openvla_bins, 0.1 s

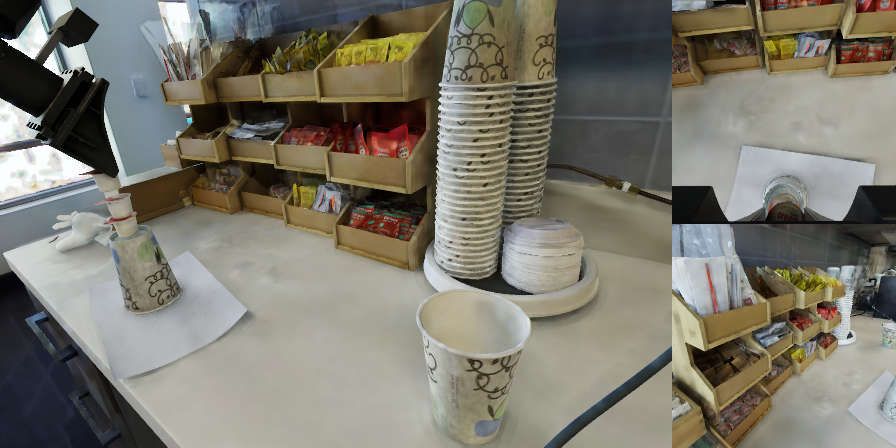R -314 -76 516, 55 41 73, 71 23 -66, 33. Camera 320, -10 -91 -39

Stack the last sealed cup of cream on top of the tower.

128 128 128 127 128 128 174
